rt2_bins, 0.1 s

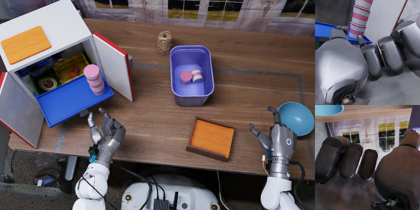R 475 -276 167, 75 31 -58, -61 67 -43, 76, tips -67 -120 237, -65 -209 236, -22 -139 132, -6 -145 127, 10 -152 120. L 434 330 187, 75 55 37, 65 -69 -30, 24, tips -51 152 221, -51 186 222, -24 151 121, -4 154 117, 18 153 117. Camera 25 59 1118, 44 5 -90, 11 -99 0

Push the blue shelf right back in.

0 128 128 128 128 128 128 47 128 128 128 128 128 128 128 128 128 128 128 128 128 128 128 121 131 120 125 141 126 228 129 130 127 129 126 127 128 128 128 128 128 128 128 128 128
